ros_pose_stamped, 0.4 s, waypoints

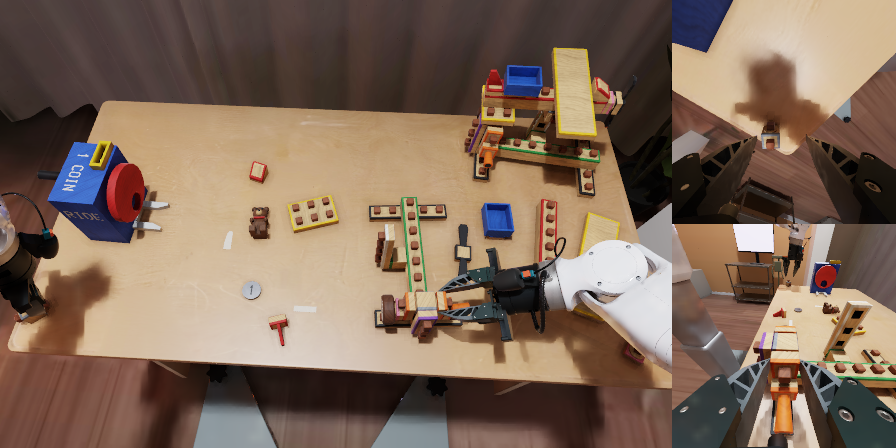R 354 -209 104, -5 87 -49, 100 8 3, 30. L 323 497 80, -13 12 -98, -78 -62 3, 59. Camera 105 -46 829, 47 3 -88, 7 -100 0
right_pose: {position: {x: 0.3541, y: -0.2094, z: 0.1036}, orientation: {x: -0.580, y: -0.640, z: -0.353, w: 0.360}}
right_gripper: {position: 0.0304}
left_pose: {position: {x: 0.3235, y: 0.4967, z: 0.0796}, orientation: {x: -0.897, y: 0.434, z: 0.087, w: 0.027}}
left_gripper: {position: 0.0586}

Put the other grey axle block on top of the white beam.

right_gripper: {position: 0.0000}
left_pose: {position: {x: 0.3230, y: 0.5269, z: 0.0645}, orientation: {x: -0.898, y: 0.421, z: 0.114, w: 0.054}}
left_gripper: {position: 0.0598}
